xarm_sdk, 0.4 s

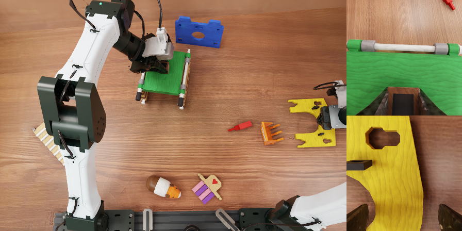R 289 -453 23, 18 -1 -98, 2 -100 1, 67. L 429 57 136, -11 -66 -74, -99 17 -1, 26. Camera 50 10 786, 33 3 -94, -1 -100 -4
right.set_servo_cartesian([288.9, -452.6, 23.1, 179.3, -10.5, 1.6])
right.set_gripper_position(624)
left.set_servo_cartesian([429.0, 56.6, 135.6, -179.3, -42.0, -100.3])
left.set_gripper_position(242)

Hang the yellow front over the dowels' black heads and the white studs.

right.set_servo_cartesian([288.9, -450.4, 18.0, 179.7, -9.8, 1.4])
right.set_gripper_position(626)
left.set_servo_cartesian([426.5, 56.2, 129.5, -180.0, -42.0, -100.0])
left.set_gripper_position(0)
